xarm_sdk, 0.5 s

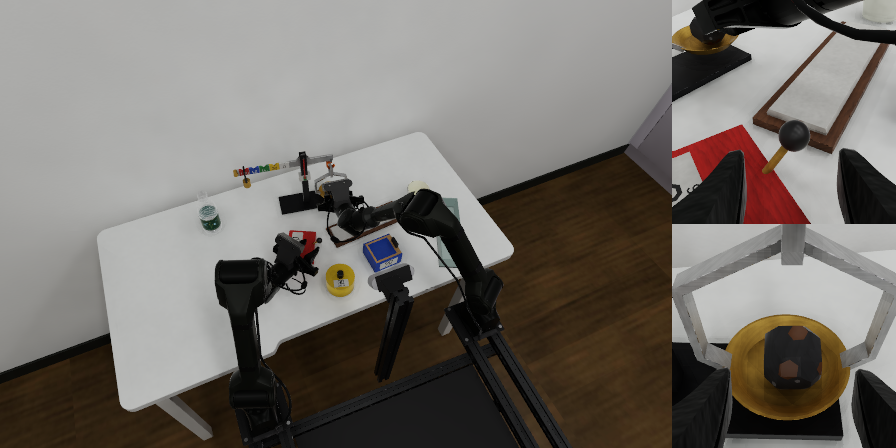R 514 -115 75, 87 -15 -47, -18 -98 -1, 50. L 352 35 91, 51 -80 -30, -84 -54 -1, 39. Camera -316 243 1181, 53 -23 -81, -40 -92 0
right.set_servo_cartesian([513.6, -114.6, 74.9, -179.3, -61.7, -10.8])
right.set_gripper_position(444)
left.set_servo_cartesian([352.0, 35.4, 91.1, -178.5, -72.3, -59.0])
left.set_gripper_position(344)

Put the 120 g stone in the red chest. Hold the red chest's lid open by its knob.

right.set_servo_cartesian([537.7, -118.0, 62.1, -179.7, -61.7, -10.2])
right.set_gripper_position(446)
left.set_servo_cartesian([364.5, 11.8, 82.6, -178.0, -72.2, -59.4])
left.set_gripper_position(355)
